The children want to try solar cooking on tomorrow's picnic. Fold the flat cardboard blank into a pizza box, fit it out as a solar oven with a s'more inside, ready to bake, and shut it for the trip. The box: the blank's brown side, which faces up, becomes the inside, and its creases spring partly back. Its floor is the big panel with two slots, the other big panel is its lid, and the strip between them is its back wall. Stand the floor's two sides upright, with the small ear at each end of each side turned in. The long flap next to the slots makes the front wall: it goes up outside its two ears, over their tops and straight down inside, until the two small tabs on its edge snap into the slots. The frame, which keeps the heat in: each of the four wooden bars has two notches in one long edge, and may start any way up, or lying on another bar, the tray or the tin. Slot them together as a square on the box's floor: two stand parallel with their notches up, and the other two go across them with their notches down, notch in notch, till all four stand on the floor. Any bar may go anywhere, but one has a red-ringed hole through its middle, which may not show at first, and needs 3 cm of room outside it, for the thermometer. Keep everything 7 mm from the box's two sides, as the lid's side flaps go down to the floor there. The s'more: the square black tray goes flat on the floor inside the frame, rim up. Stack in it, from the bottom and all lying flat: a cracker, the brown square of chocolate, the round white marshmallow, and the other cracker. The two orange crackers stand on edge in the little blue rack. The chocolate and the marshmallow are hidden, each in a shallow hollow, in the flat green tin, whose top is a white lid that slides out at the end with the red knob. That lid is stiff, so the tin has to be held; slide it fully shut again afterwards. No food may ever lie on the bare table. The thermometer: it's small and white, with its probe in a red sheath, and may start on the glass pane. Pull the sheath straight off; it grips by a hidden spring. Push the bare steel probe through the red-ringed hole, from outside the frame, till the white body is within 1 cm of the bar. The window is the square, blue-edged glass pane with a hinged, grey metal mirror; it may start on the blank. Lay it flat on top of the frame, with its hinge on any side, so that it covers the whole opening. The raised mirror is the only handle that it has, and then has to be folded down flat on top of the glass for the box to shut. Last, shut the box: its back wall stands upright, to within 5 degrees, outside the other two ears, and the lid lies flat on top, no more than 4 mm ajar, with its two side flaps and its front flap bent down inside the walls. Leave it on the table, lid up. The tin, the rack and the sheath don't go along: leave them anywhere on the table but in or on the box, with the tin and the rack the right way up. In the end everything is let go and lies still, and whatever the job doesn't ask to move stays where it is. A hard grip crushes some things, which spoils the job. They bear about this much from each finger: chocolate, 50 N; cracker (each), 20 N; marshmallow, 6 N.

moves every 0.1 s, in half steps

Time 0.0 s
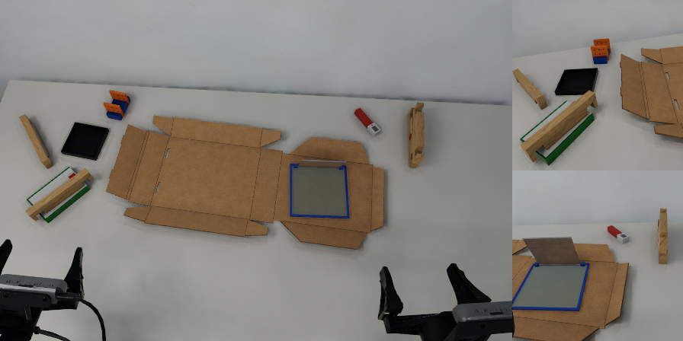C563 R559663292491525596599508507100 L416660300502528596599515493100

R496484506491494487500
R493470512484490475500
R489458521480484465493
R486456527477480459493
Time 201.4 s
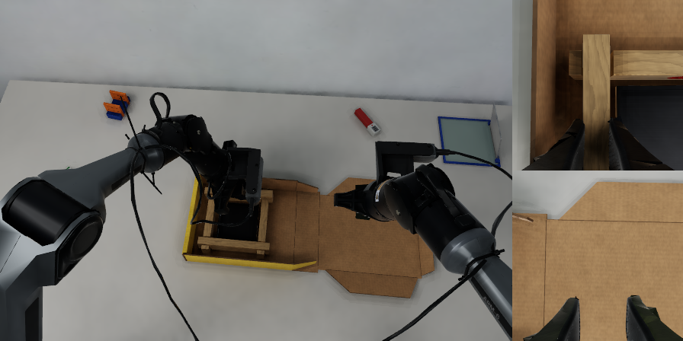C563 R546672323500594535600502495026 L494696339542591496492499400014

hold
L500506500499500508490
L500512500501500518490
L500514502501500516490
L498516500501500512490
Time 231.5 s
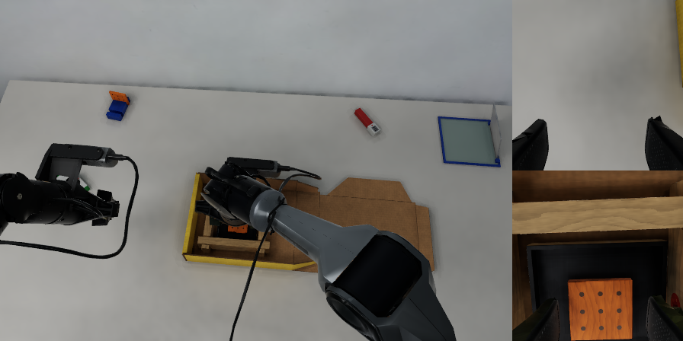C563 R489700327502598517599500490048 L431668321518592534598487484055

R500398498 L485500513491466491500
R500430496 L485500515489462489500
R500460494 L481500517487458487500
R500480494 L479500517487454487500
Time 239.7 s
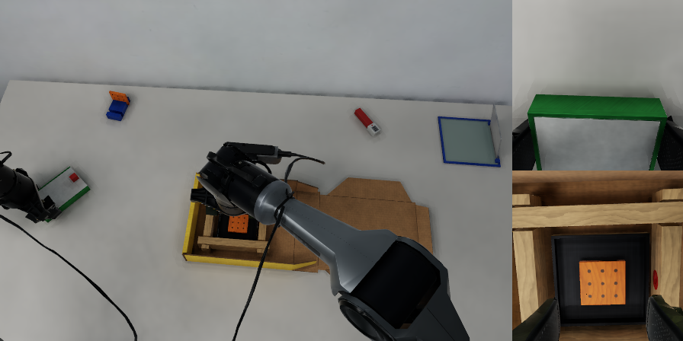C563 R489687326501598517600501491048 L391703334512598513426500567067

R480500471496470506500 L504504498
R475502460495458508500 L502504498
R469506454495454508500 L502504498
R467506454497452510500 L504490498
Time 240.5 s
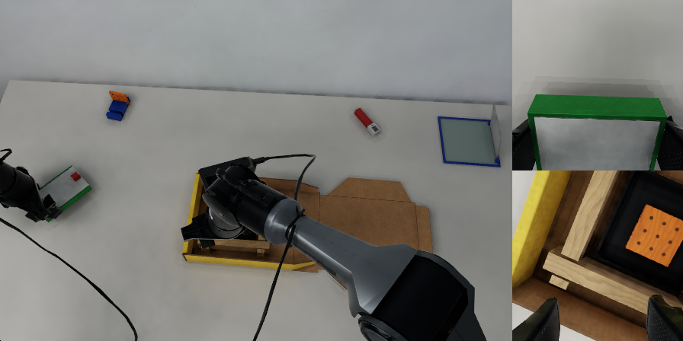C563 R483686315486599510594510533048 L393699332513599511427502568067

R480502473503472508500 L528428502502508502490
R482502473503474508500 L546430499502514502490
R482500471503470508500 L560426496502518502490
R484502477503478508500 L542440497504514502490
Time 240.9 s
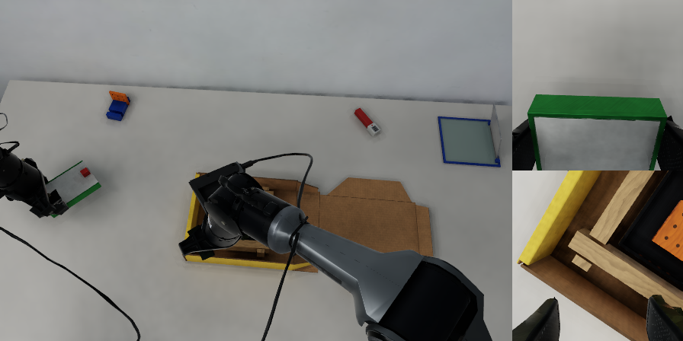C563 R480686310480598508586513549048 L401690331514599510433502575067

R484502477503478508505 L546448491504514502490
R484500475505476508505 L553450484504516502490
R484500473505472508500 L566450474502520502490
R487502479505478508500 L551462477500516502490
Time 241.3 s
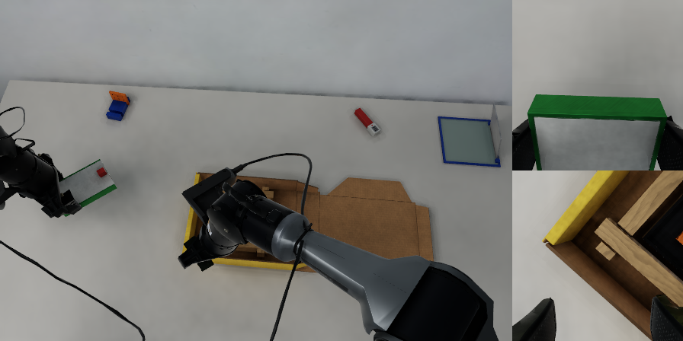C563 R478685306476597506578515560053 L411684329515598510442501581067

R487500479505478508500 L550468471500516502490
R486500477505476508500 L556472466500518502490
R484500473507472510500 L567472459500522502490
R487500479505480508500 L548474469500516502490
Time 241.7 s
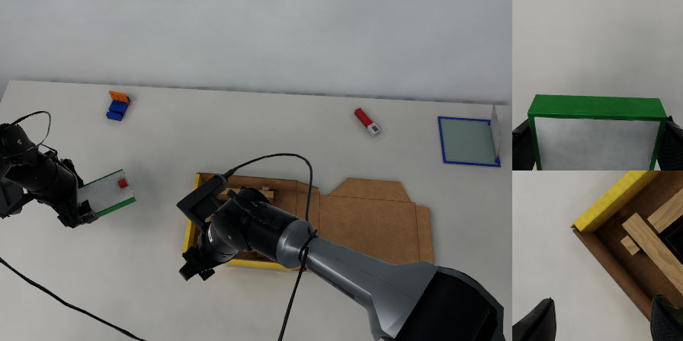C563 R477685303471596505569517570053 L421681324516598508452501588067

R489500479507480508500 L546478465502518502490
R488500477507478508500 L551480459502520502490
R488500473509472509500 L563480452502524500490
R489500479507478508500 L546482465502516500490
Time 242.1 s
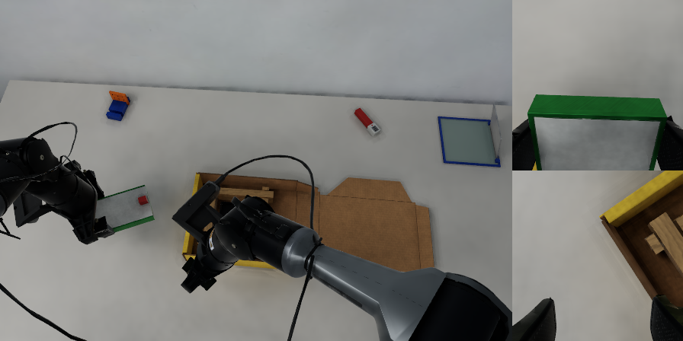C563 R476684299467594504559517579053 L430680317516599505464501593067

R489500481509480507500 L541486459502518500490
R489498479509478507500 L543490449502522500490
R488498475511474509500 L550492439502526500490
R491500481509480507500 L537490457502518500490
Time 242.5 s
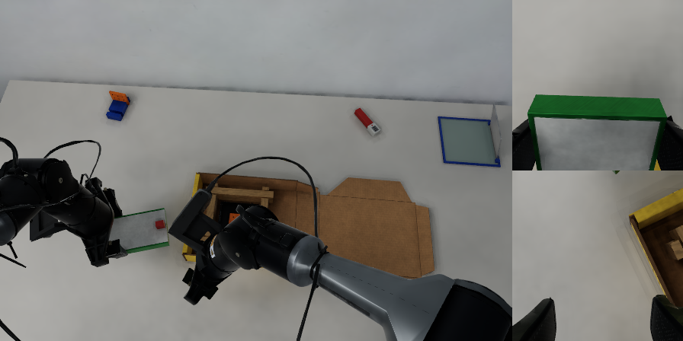C563 R474683296463593503548516586053 L438680308517599502477502597067

R493500480509480507505 L533496458504518500490
R493500480509478507505 L537502451504522500490
R492498476511474509500 L542510439504526500490
R491498483509482507500 L531504460504518500490
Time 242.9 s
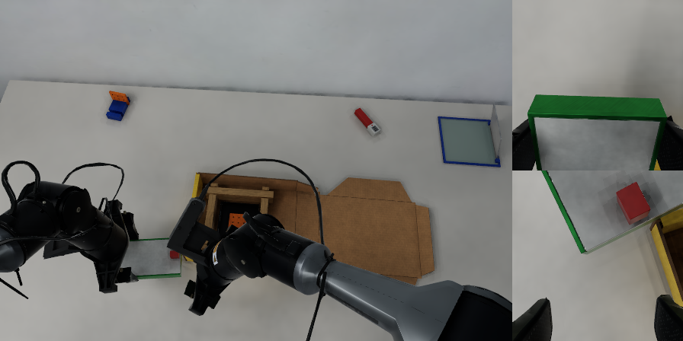C563 R474683293459591502536514592057 L444683298517599498492503600067

R493500480511482507500 L524516462504516500490
R493498480513478509500 L521528461506516500490
R495498478515476509500 L523540454506520498490
R495500484511482507500 L516524471506512498490
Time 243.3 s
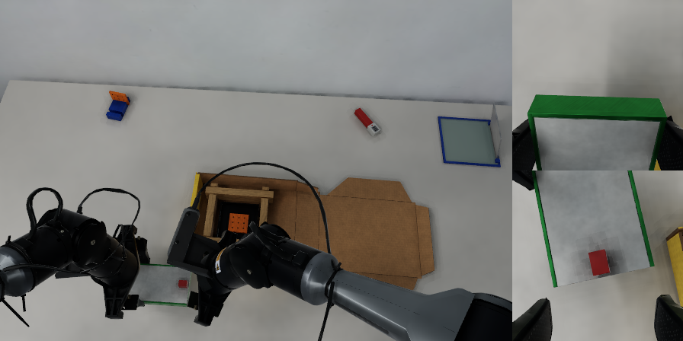C563 R473682290456590502525510596057 L447688291515599497502503600067

R495500484512482507500 L513524483506508498490
R497500482512480507500 L511528491506506498490
R497500480514480507500 L509532491504506498490
R497500484512484505500 L508528495
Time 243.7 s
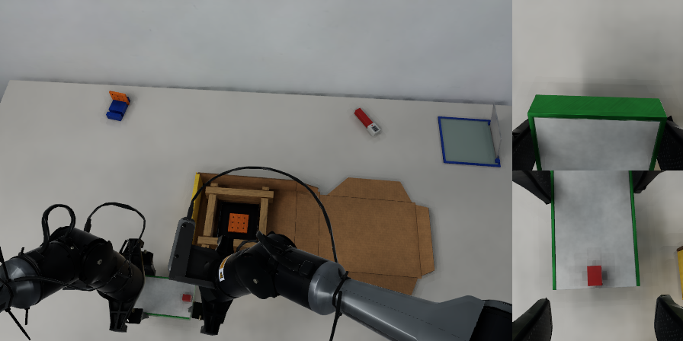C563 R473681287452588503513504599057 L448695287516599497507502600067

R495500492508490503500 L506524500
R498502498 L504520504
L504516506
L504514506
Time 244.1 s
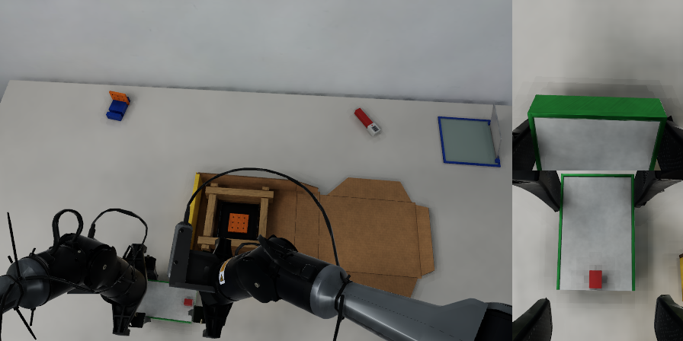C563 R473681286451587503509502600057 L448699286516599497507502600067

L504514506
L504514506
L504514506
L504508506
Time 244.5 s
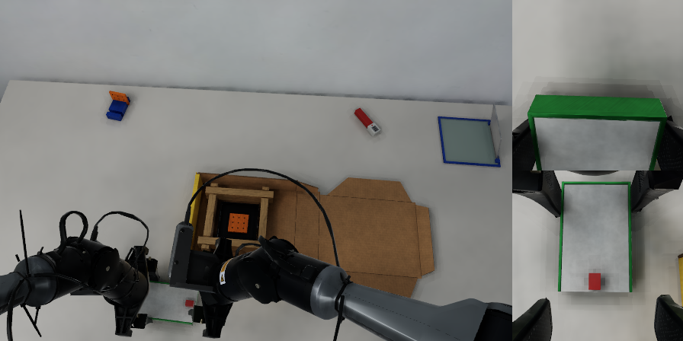C563 R473682287451587503510502600057 L448701286516599497507502600067

L504502506
L502498506
L502496506
L502496504
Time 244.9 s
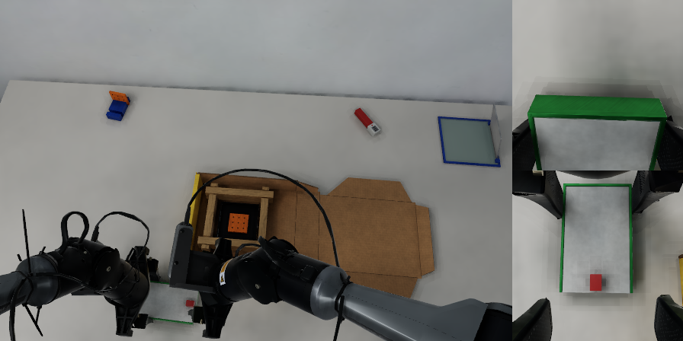C563 R473682286451587503510501600057 L448702287516599497508501600067

L502496504
L502498504
L502498504
L502498504
L502502504
L502506504
L500510504
L500512504
L500514502
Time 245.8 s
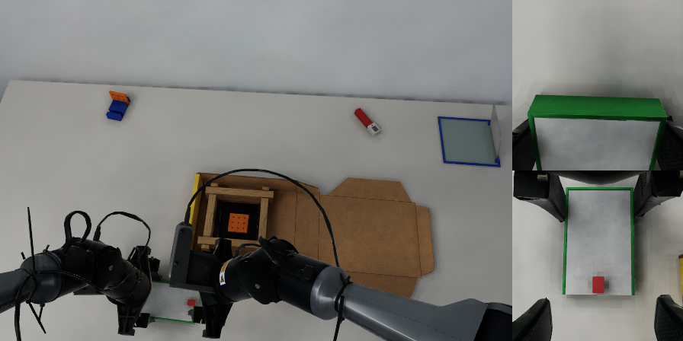C563 R473682286451587503510501600057 L449703287517599498508501600067

L498516500
L498512498
L500500500
hold
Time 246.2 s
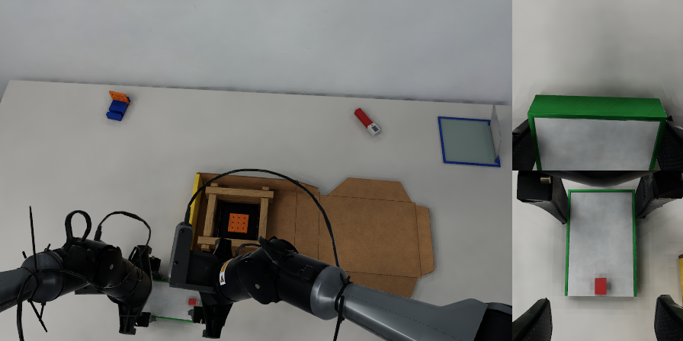C563 R473682286451587503510501600057 L449703288517598498507501600067

hold
hold
R490528501498502500483
R482552501498504500483
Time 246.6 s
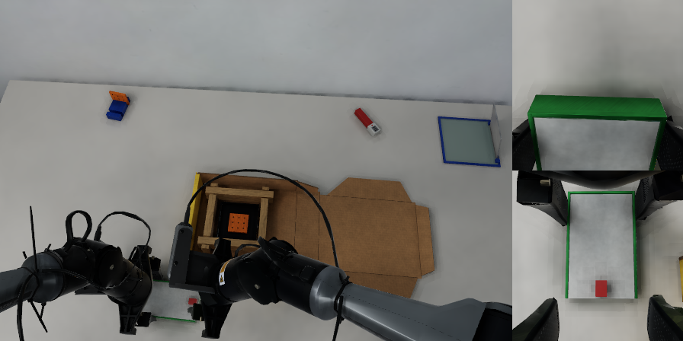C563 R472683287450587504510502599045 L449703287517599498507501600067

R482558501500504500492
R486560501500502498489
R488552501500502498489
R490546503500502500494
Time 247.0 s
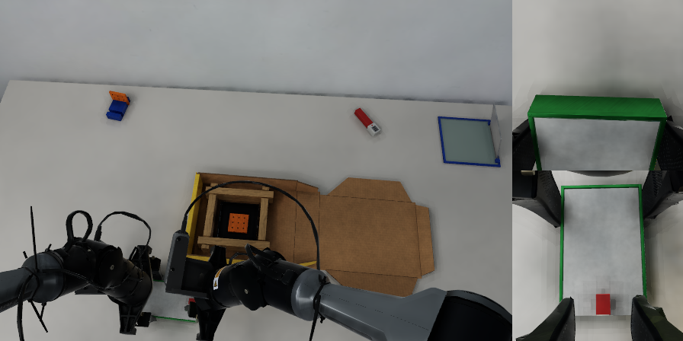C563 R470690286450587504511502599031 L449703287517599498507501600067

R492542503
R494532502
R496528500
R498526500
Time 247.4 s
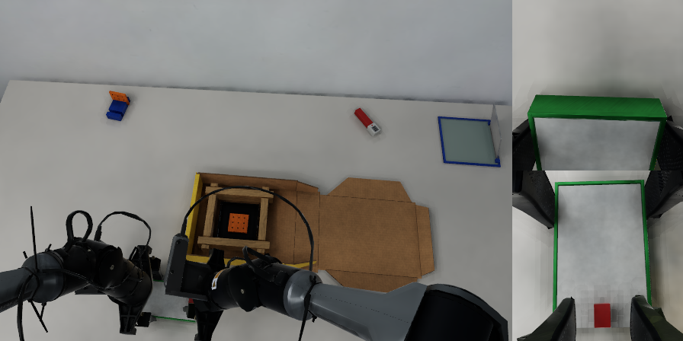C563 R468695287449586505512501599030 L449703287517599498507501600067

R498528498
R498528500
R498528498
R500522500
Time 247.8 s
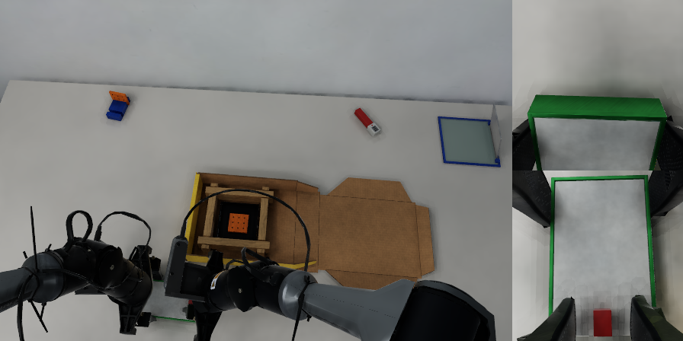C563 R468698287449586505512501599030 L449703287517599498507501600067

R502518498
R502512498
R502512498498500496470
R502510500498500496470
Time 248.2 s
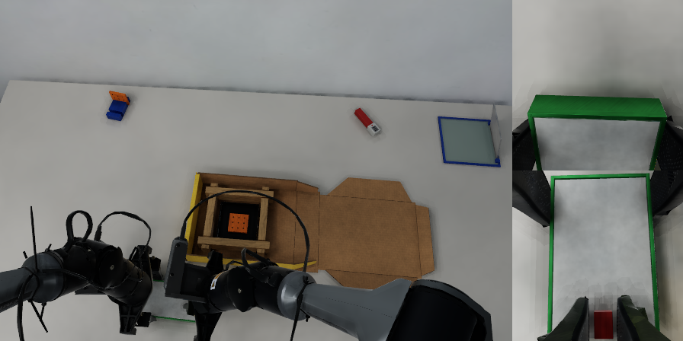C563 R468699287449586505512501599013 L449703288517599498507501600067

R502510500498500496485
R502510498498500498491
R502508500498500498491
R502508500498500498491
R502508500
R502508500
R502508498
R502508498
R502508500
R502508500
R502508500
R502508498
R516508497
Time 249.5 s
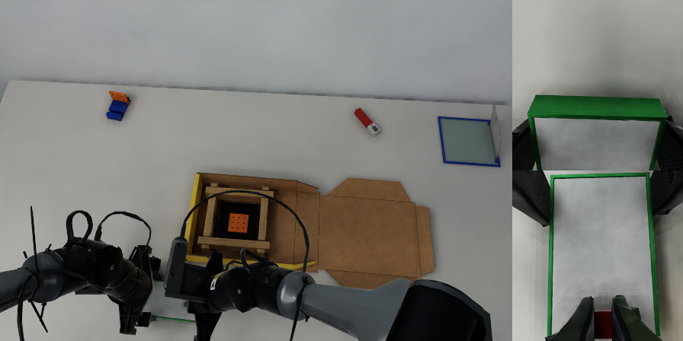C563 R468699287449586505512501599010 L449703288517599498507501600067

R530508496
R544510493
R553510490
R557510490
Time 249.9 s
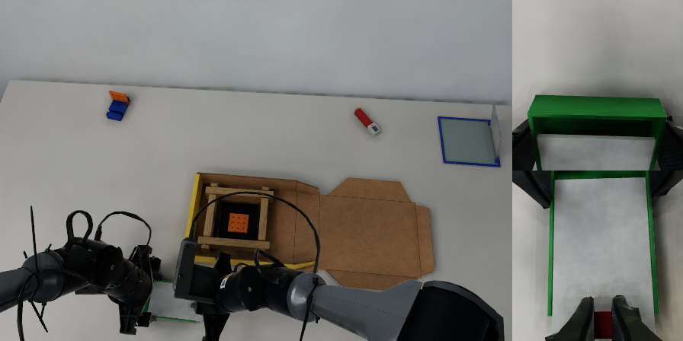C563 R472699286449586505512501599010 L449703288517599498507501600067

R557510490
R557510490
R557510490
R544510491
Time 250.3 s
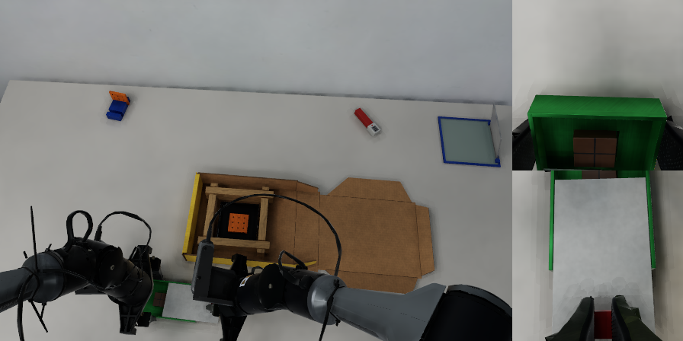C563 R478699286448586505512501599010 L449703288517599498507501600067

R542508493
R542508493
R544508493
R534508496
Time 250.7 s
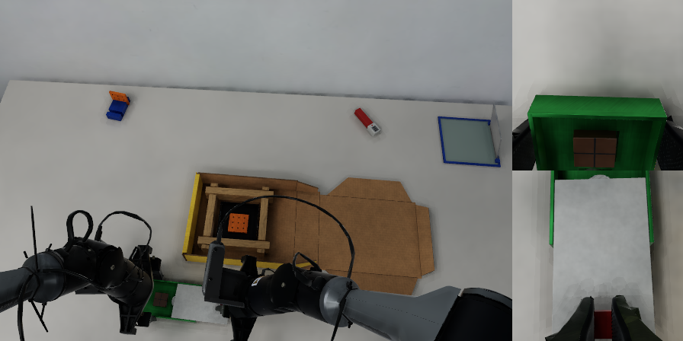C563 R482699285448586505512501599010 L449703288517599498507501600067

R532508496
R532508496
R534508496
R536508496
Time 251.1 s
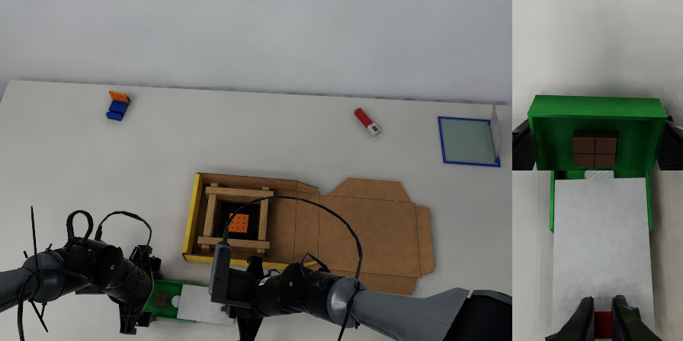C563 R485699285448585505512501599010 L449703288517599498507501600067

R534508496
R528508496
R522508497
R518508497
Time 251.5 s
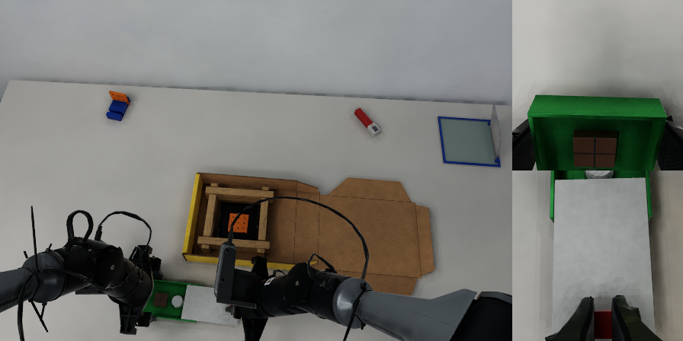C563 R486699285448585505512501599010 L449703288517599498507501600067

R518508497
R518508497
R518508497
R518508497
R518508497
R524508496
R530508496
R534508496
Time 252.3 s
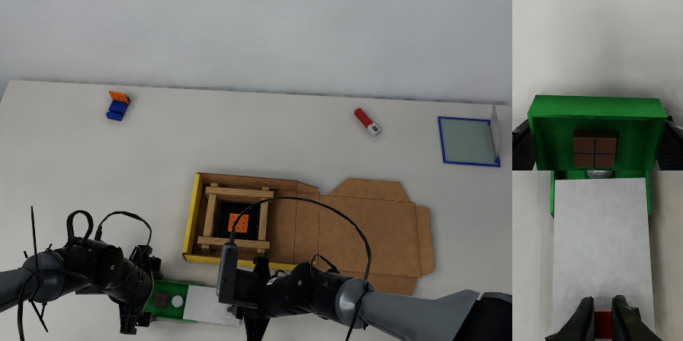C563 R487699285448585505512501599010 L449703288517599498507501600067

R530508496
R524508496
R520508497
R518508497
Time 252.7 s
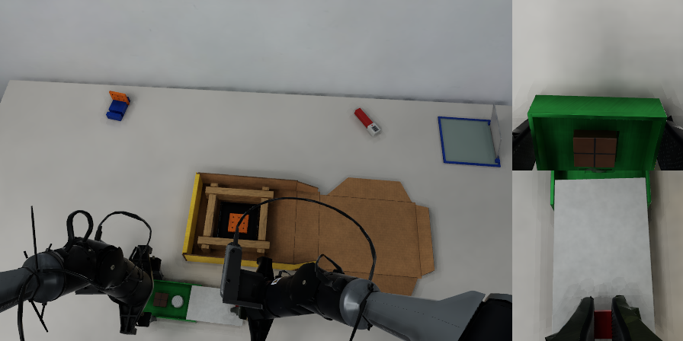C563 R488699285448585505512501599010 L449703288517599498507501600067

R518508497
R518508497
R518508497
R518508497
R518508497 L498500500500500498515
R518508497 L500500500500500498515
R518508497 L498482500500500498510
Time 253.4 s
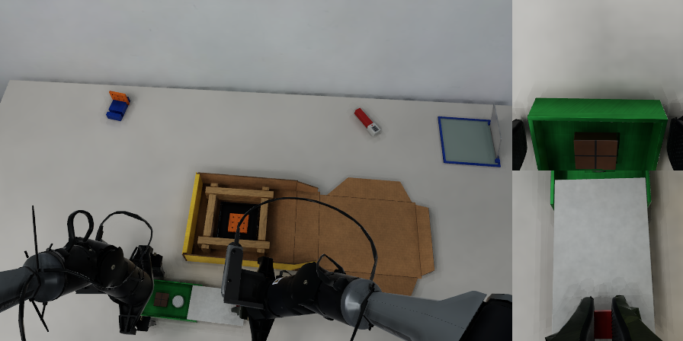C563 R489699285448585505512501599010 L449703288517599498508501600080

R514508497 L498464500
R510506497 L506444502500498496494
R510506497 L510428499500500494494
R508506497 L520418497499502488483
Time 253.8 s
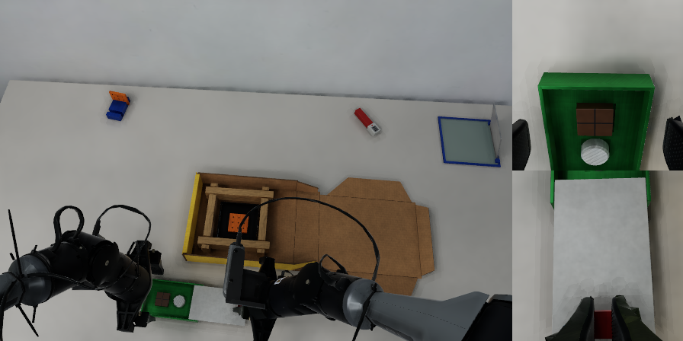C563 R489699285448585505512501599010 L451697288519598498509501600075

R508506497 L528412492499504484485
R506506498 L522436493499502486493
R506504498 L512462493499500492500
R504504500 L504482496
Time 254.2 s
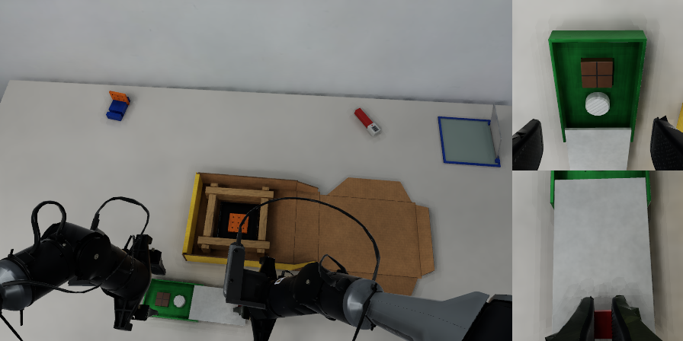C563 R490699285448585505512501599010 L453688287524597497511500599061

R504502500 L504488500
R504504500 L502488502
R504504500 L502488502
R504502500 L502490500
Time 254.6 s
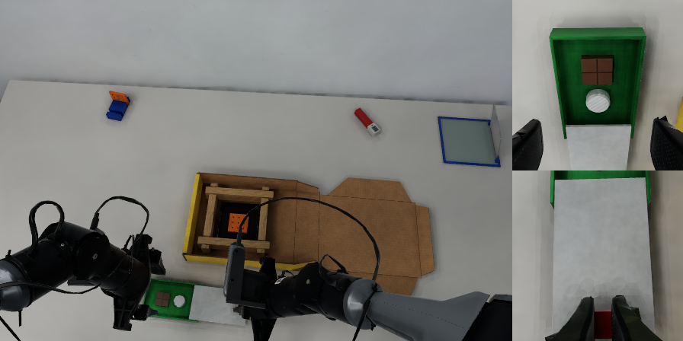C563 R490699285448585505512501599010 L454687287525597497511500599061

R502502498 L502494500
R502504498
R502502500
R502502498
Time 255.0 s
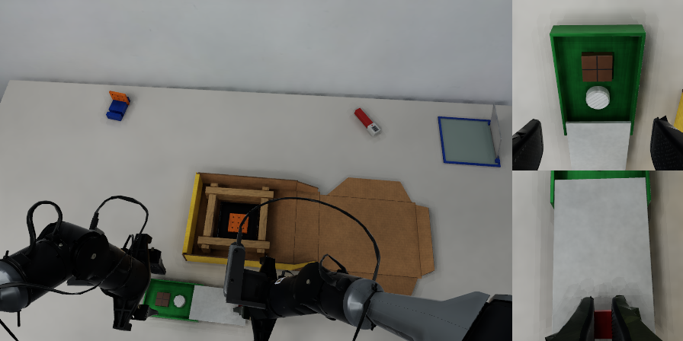C563 R490699285448585505512501599010 L454687287525597497511500599061

R502502498 L502524500497498492485
L502544500497496488485
R502502498 L500548498497500490493
L498552498499500492491
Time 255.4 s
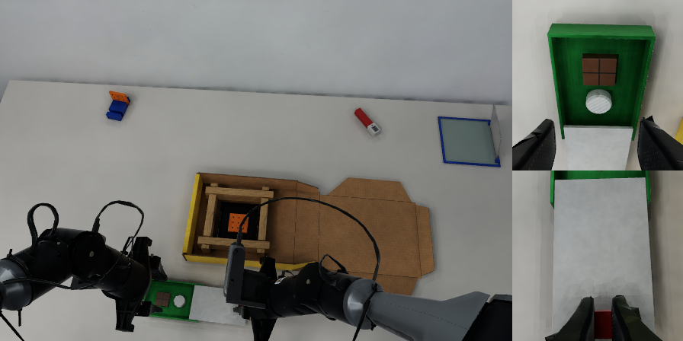C563 R490699285448585505512501599010 L455691287531595496508501600045

L498548498500502494491
L496546498
L496540498500502498500
L494530496
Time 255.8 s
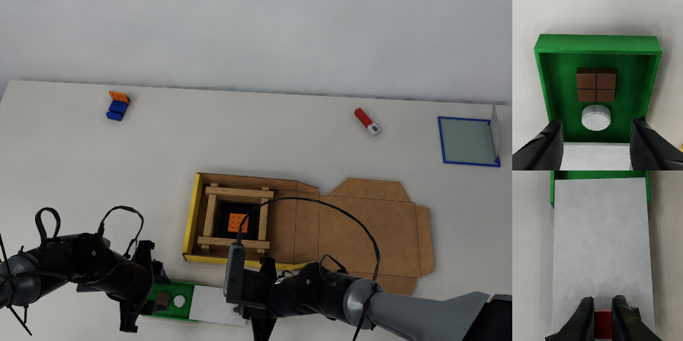C563 R490699285448585505512501599010 L455696287535594496508501600038

L494526496
L494528494
L492530495
L492530495
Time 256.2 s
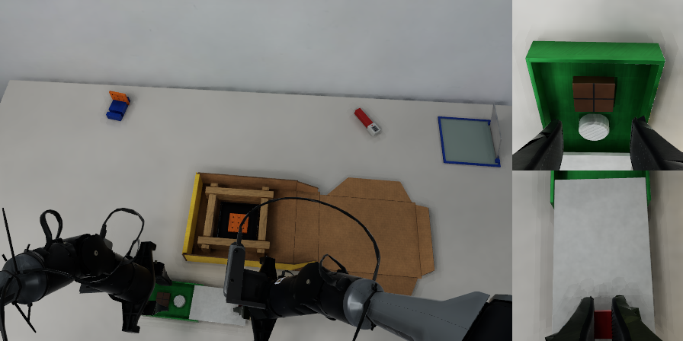C563 R490699285448585505512501599010 L456698287536593496508501600038

L491530493
L491524493
L489518493
L489514493
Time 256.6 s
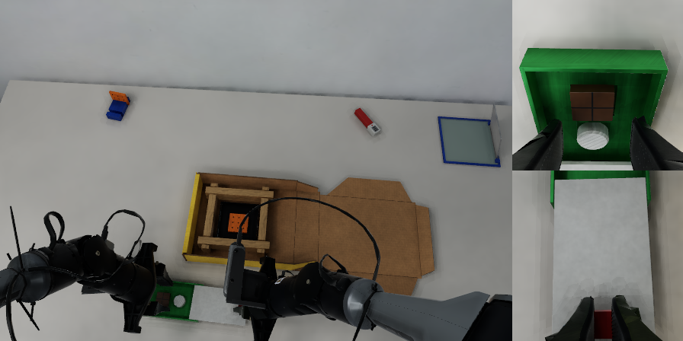C563 R490699285448585505512501599010 L456700288536593497508500600038

L489514493
L491514493
L489514493
L491510493
